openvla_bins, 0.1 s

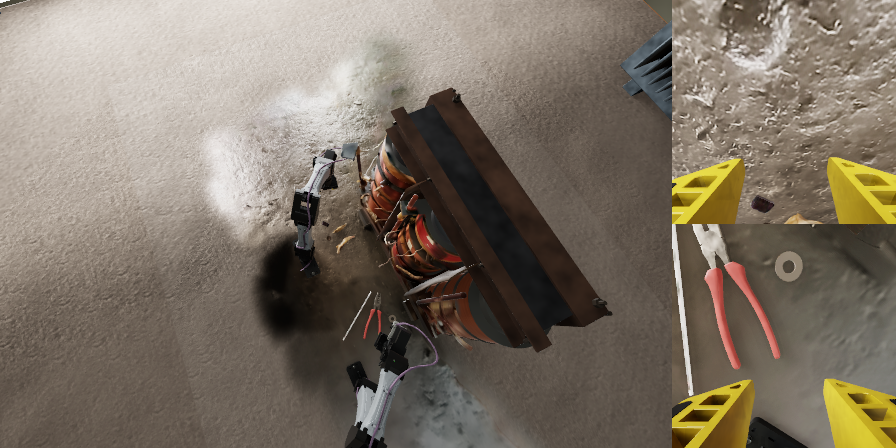R 212 481 1182, 8 12 99, 89 44 -12, 47. L -48 -173 1429, 0 30 95, 98 -21 6, 55. Camera 1395, 1 -29 -96

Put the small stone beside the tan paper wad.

128 128 128 128 128 128 128 129 111 136 132 128 124 150
